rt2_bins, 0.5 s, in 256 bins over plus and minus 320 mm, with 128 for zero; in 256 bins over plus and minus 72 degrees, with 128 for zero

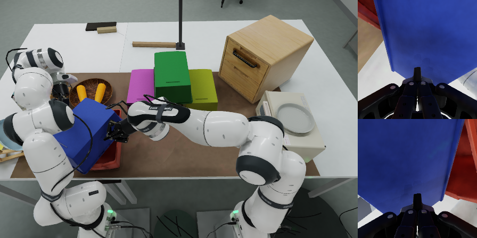R 279 304 235, -18 85 -49, -41 -52 -75, 1. L 401 524 233, -86 -27 -42, -18 -61 77, 0. Camera -192 -17 1078, 56 -1 -83, -2 -100 0

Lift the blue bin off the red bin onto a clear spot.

0 135 132 141 133 122 125 255 123 119 138 121 131 129 255
